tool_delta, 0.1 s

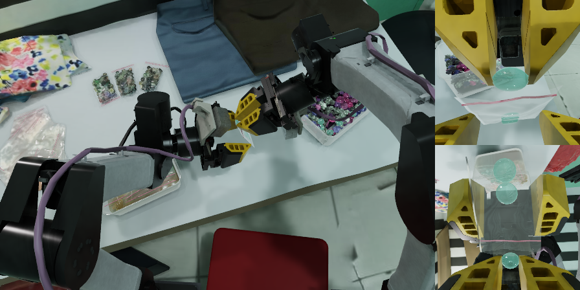R -24 564 317, -89 42 -19, 20 -3 -98, 13. L -28 623 316, 95 25 20, 21 -2 -98, 48. Camera 745, -11 90 43, 99 12 0

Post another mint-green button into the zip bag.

R493500498500497498497 L500500500500500500496
